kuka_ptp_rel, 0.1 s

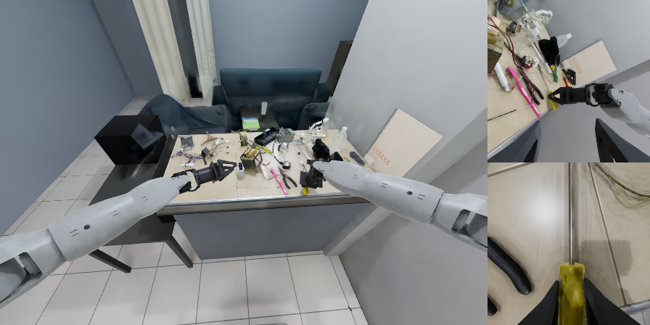R joints -62 -49 85 83 -127 -27 -53, 675 -286 24, 35 -7 -94, -25 -97 -2, 22. L joints 53 55 -76 -94 119 15 23, 640 83 211, 43 -90 -8, -43 -29 86, 49. Torso joints -57. Base. Head -3 45. Camera 162 56 704, 71 -3 -70, -4 -100 0

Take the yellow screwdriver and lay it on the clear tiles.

R: PTP_REL {A1 0.22, A2 -1.06, A3 0.31, A4 2.12, A5 0.43, A6 -0.30, A7 0.04}
R: GRIP(0.0)
L: PTP_REL {A1 -1.33, A2 -1.71, A3 -0.02, A4 1.69, A5 -0.32, A6 -1.14, A7 3.90}
L: GRIP(49.9)
